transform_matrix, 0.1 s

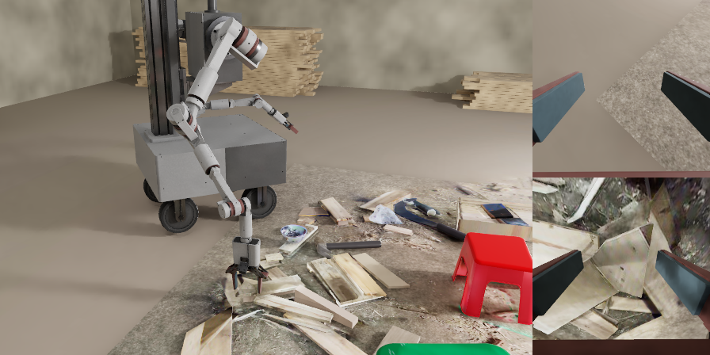R -98 -773 46, 3 3 -100, -78 63 0, 77. L 646 395 238, 75 1 -66, 0 -100 -2, 78. Base. Camera -603 -2115 972, 37 86 -34, 92 -39 0
right matrix: -0.627 -0.778 0.025 -0.098 -0.778 0.628 0.030 -0.773 -0.039 0.000 -0.999 0.046; gripper: 0.077
left matrix: 0.663 -0.002 0.749 0.646 -0.014 -1.000 0.010 0.395 0.749 -0.018 -0.663 0.238; gripper: 0.078
base: 0.000 0.000 0.000

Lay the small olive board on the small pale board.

right matrix: -0.627 -0.778 0.029 -0.096 -0.778 0.628 0.024 -0.774 -0.037 -0.007 -0.999 0.044; gripper: 0.043
left matrix: 0.663 -0.002 0.749 0.645 -0.015 -1.000 0.010 0.396 0.749 -0.018 -0.663 0.238
